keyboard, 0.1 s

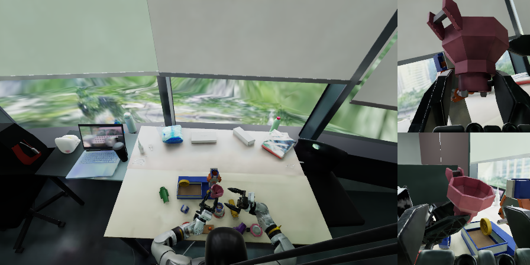R 143 823 376, -92 -25 29, 30 0 95, 72. L 79 841 394, 47 -50 73, 88 30 -36, 36. Camera 1016, 0 71 70, 100 0 0

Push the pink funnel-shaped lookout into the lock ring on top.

R> a1 w1 k2 j1 L> d1 r2 s1 x36
